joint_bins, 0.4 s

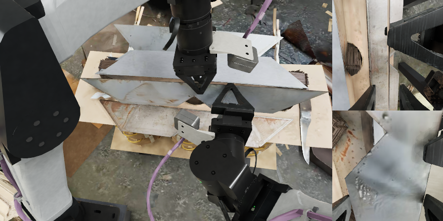R joints 61 83 12 47 58 -70, 257 -64 113, 98 0 -22, 22 2 98, 75. L joints -33 118 106 -87 17 56, 277 -6 145, -27 -16 -95, -96 -1 27, 24. Camera 48 -4 542, 38 13 -92, 14 -99 -8

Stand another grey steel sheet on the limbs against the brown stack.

128 127 128 129 128 128 182 128 127 127 130 128 128 0
